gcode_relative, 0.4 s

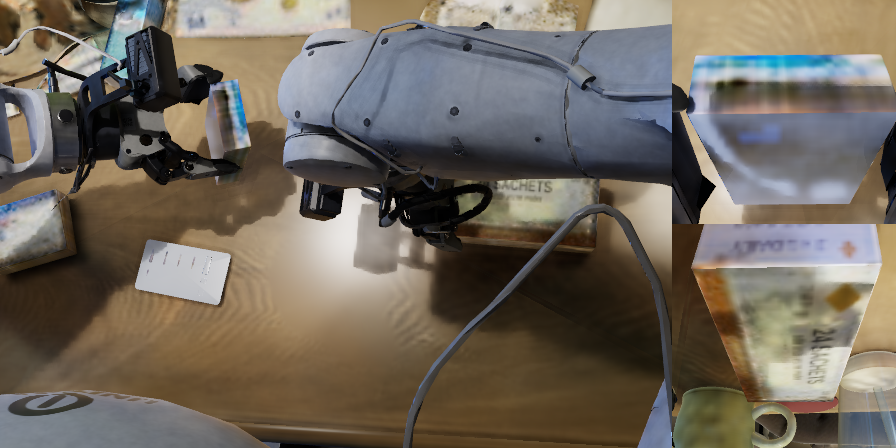R 333 -146 76, -2 -26 -97, 100 -8 -1, 107. L 401 96 99, 22 -77 -59, -96 -27 -1, 83. Camera 146 -200 851, 19 22 -96, 4 -98 -21

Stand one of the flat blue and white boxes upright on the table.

T1 G91 G1 X-0.3 Y-0.1 Z0.1 A0.0 B0.0 C0.0 S107.3
T2 G91 G1 X-1.3 Y-3.6 Z-0.2 A-8.7 B-2.3 C0.1 S77.6
